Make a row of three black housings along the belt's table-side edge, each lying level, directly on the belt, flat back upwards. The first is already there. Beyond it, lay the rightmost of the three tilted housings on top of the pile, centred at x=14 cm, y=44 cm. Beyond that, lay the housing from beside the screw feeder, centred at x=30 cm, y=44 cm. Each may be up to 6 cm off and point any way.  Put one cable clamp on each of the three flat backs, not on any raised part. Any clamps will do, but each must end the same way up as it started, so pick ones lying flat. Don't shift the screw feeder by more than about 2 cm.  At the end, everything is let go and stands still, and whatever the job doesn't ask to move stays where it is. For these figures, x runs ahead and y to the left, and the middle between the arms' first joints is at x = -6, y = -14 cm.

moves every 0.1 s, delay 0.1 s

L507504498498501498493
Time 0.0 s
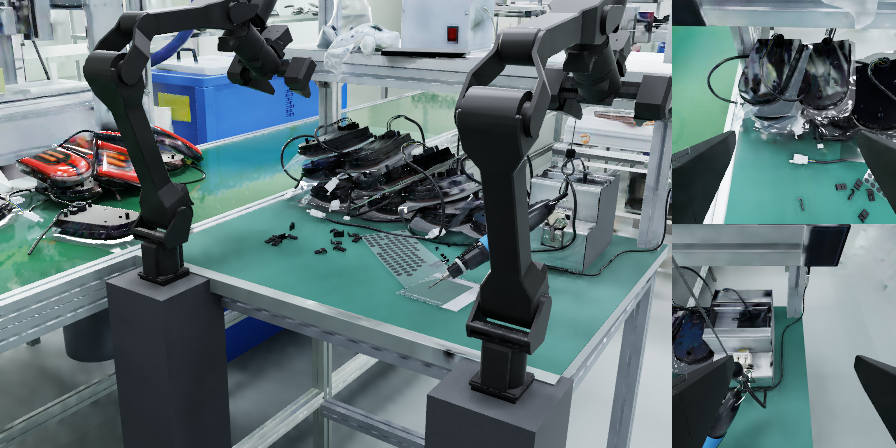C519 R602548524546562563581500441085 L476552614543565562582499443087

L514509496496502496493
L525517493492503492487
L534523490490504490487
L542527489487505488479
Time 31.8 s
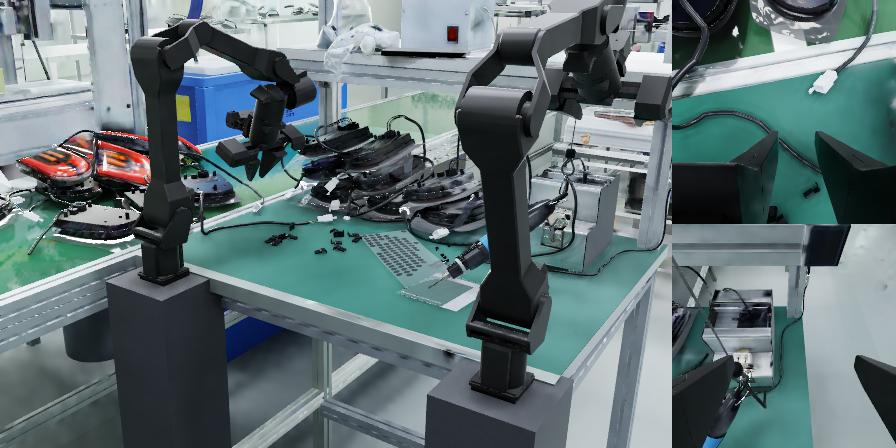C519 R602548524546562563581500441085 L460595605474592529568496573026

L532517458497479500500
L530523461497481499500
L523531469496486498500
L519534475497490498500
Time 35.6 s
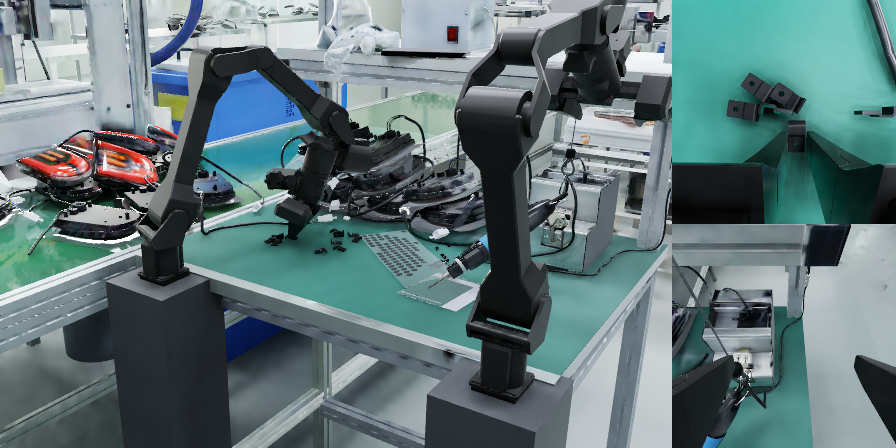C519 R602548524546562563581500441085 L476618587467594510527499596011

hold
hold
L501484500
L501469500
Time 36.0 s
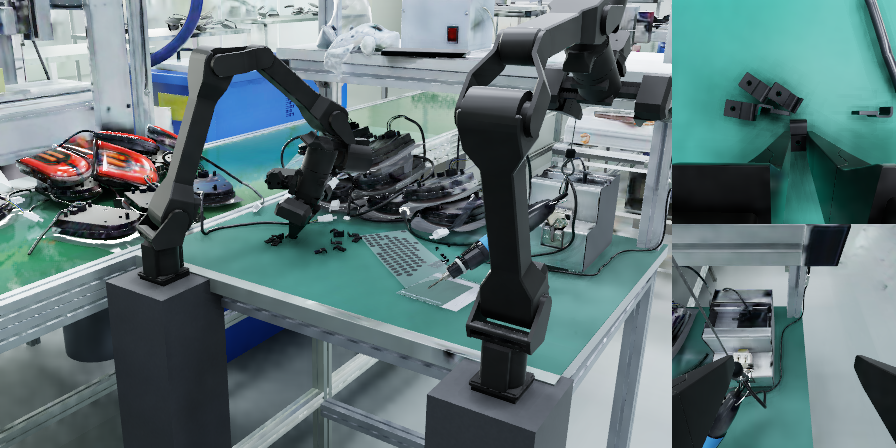C519 R602548524546562563581500441085 L477615588467594510526499596010

L500477500
L499492499
hold
hold
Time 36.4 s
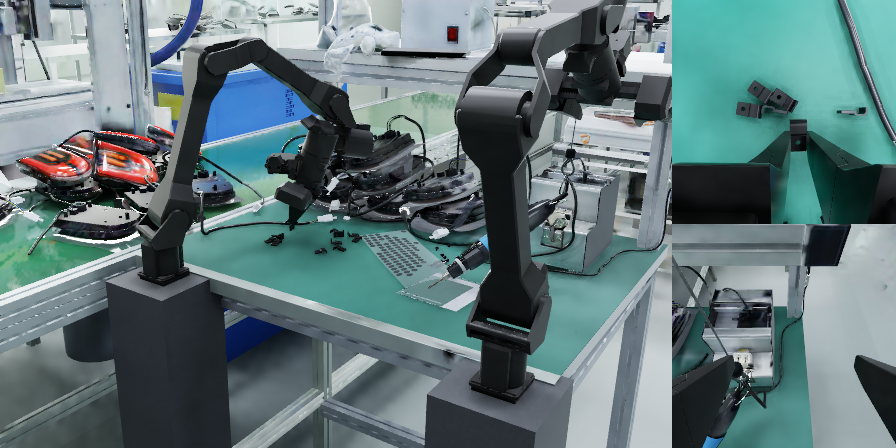C519 R602548524546562563581500441085 L477611588468594510526499596010

hold
hold
L494494503500501500500
L489489505500502500500
L478480510500504500500
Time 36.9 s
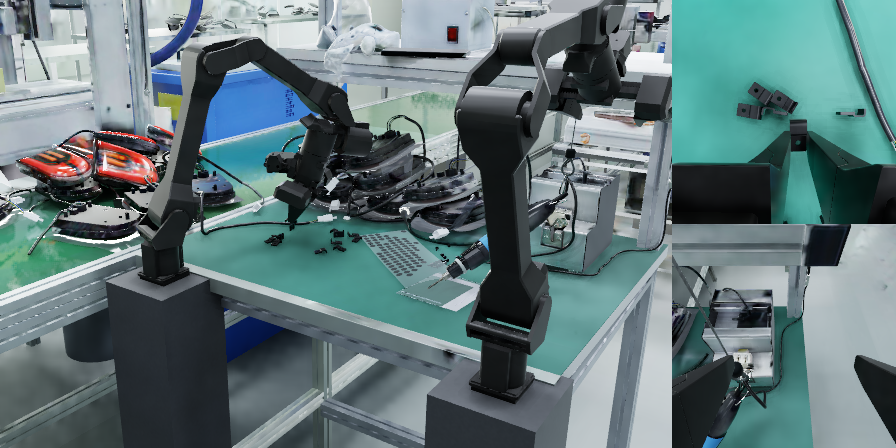C519 R602548524546562563581500441085 L475609588468594510527499596010

L469474514501506500500
L459476519501509501500
L454481522500511501500
L451487523500512501500
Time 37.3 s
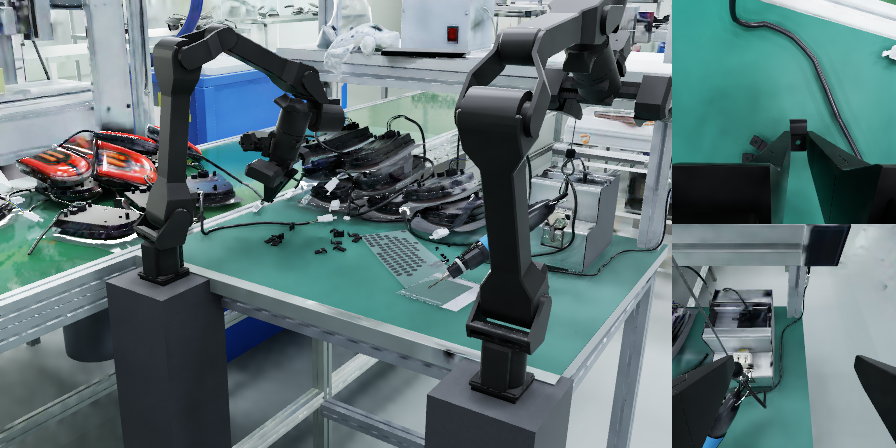C519 R602548524546562563581500441085 L459599595468594513538500593010

L450491524500513500500
L449494524500513501500
L449493524501513501500
L449493524501513501500
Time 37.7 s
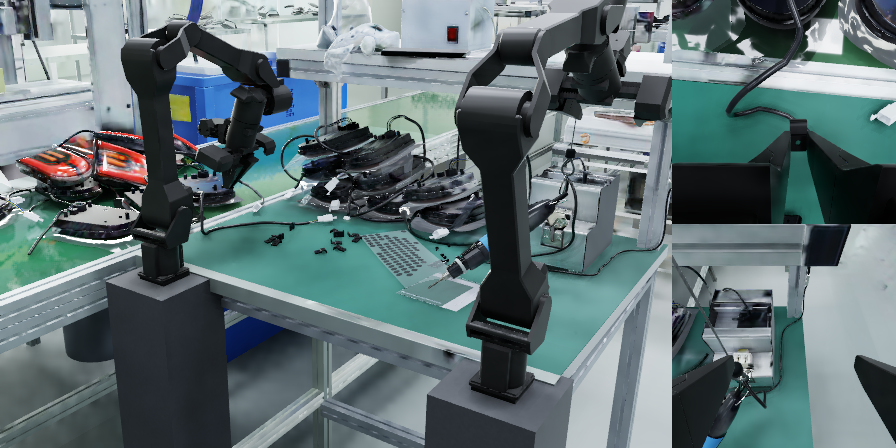C519 R602548524546562563581500441085 L438596604471594519553500585010

L450494525500513501500
L450495524500514501500
L450494524500514500500
L449497524500514500500
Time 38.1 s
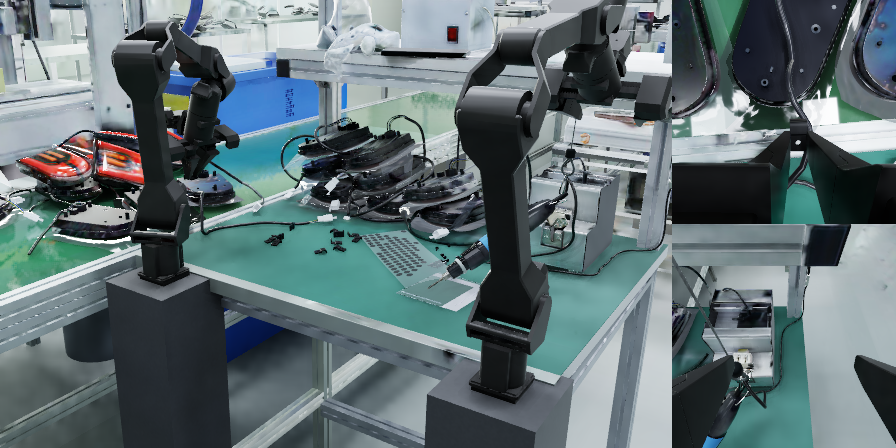C519 R602548524546562563581500441085 L415594614475594524570500572010

L450501524500513501500
L458513521501510501500
L466523517500507501500
L478523511500504500500
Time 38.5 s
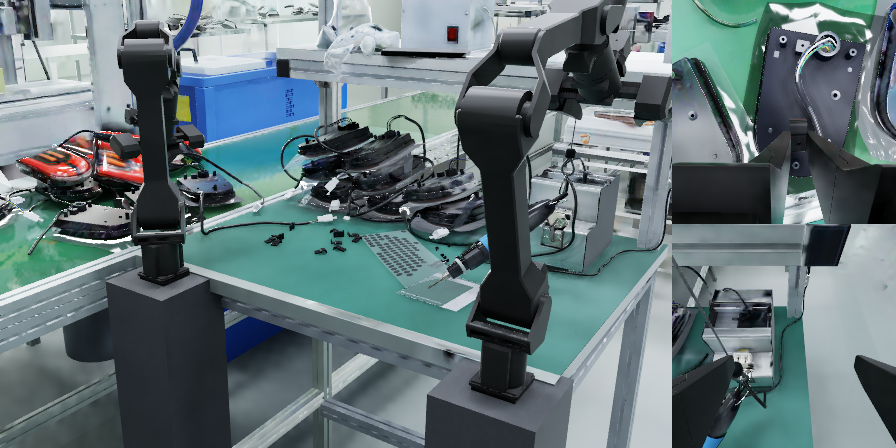C519 R602548524546562563581500441085 L400598620477594527578501563010

L486517507
L494508504
L498503501
hold
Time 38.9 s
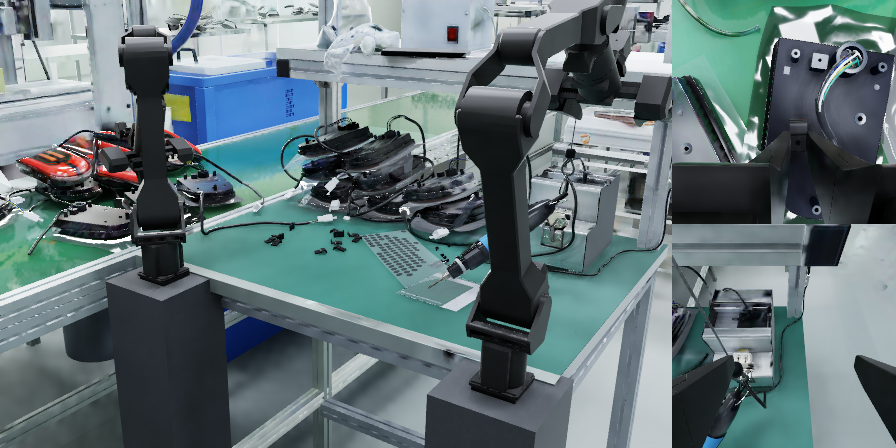C519 R602548524546562563581500441085 L396603622478594527579500562010

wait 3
L499501500
L500503500
L500505500
L500505500
L500505500
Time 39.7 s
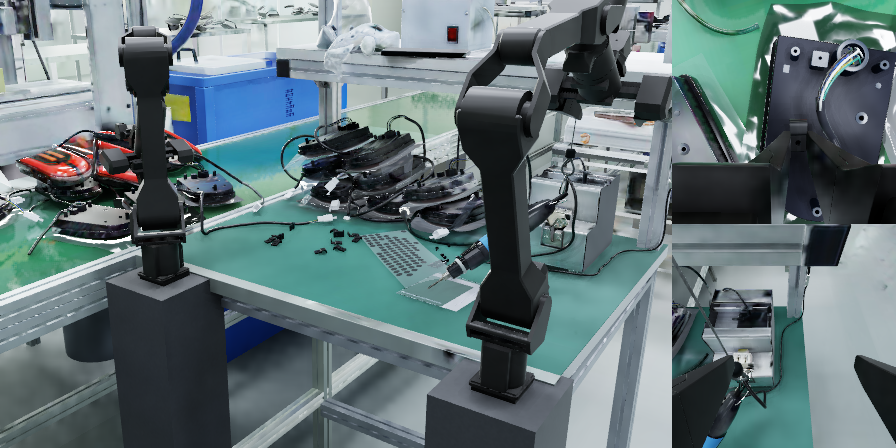C519 R602548524546562563581500441085 L396604622478594527579500561010

L500505500
L500505500
L500505500
L500505500
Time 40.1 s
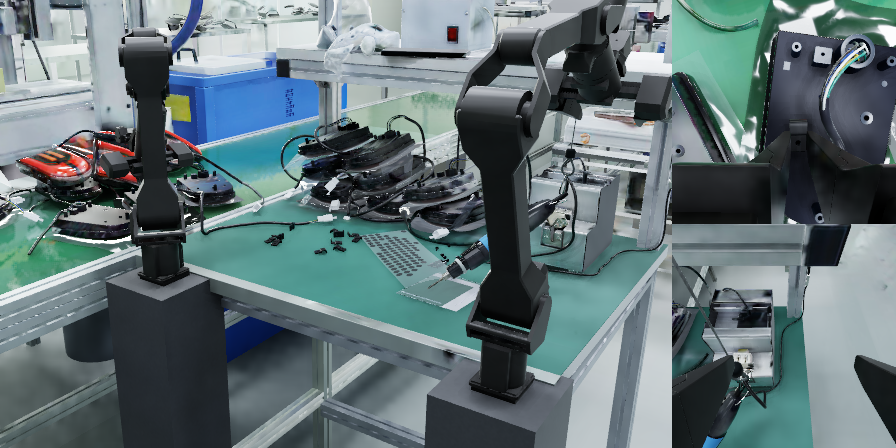C519 R602548524546562563581500441085 L396606622478594528579500561010

L500505500
L500505500
L500504501
L500505500
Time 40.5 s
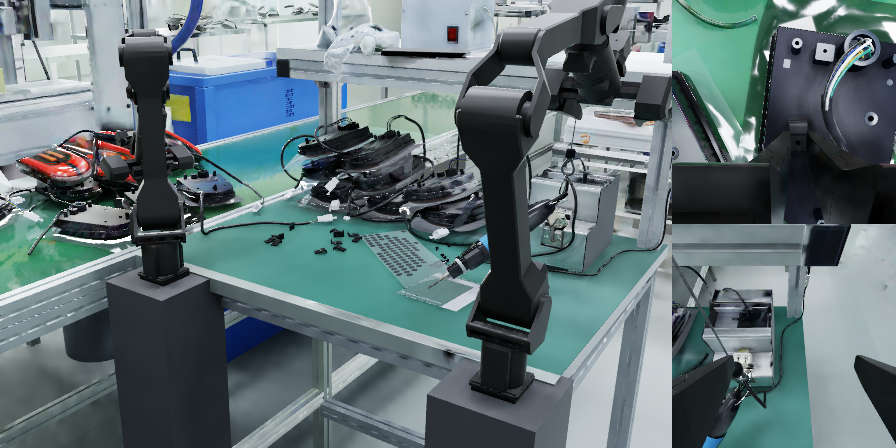C519 R602548524546562563581500441085 L396608622478594527579500561010

L500505500
L500505500
L500505500
L500503500
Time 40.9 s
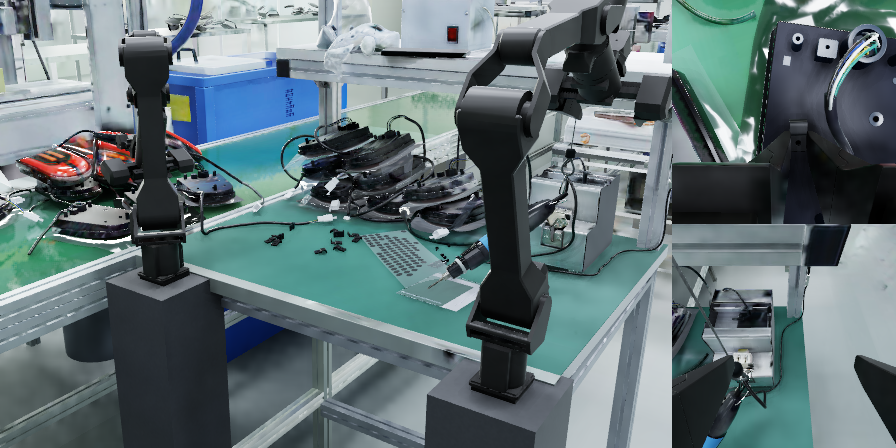C519 R602548524546562563581500441085 L396609622478594528579500561010

L500500500
hold
hold
hold
